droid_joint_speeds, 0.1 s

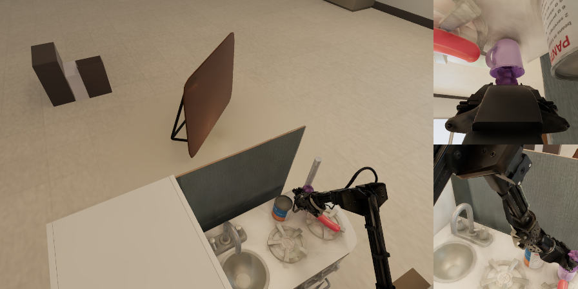R joints -15 48 13 -109 30 -39, 397 -185 82, 43 -61 -66, 81 58 -1, 35. Camera 49 362 891, 63 -32 -71, -45 -89 0

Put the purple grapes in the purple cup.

[0.01, 0.10, -0.07, -0.05, 0.02, 0.07, 1.00]
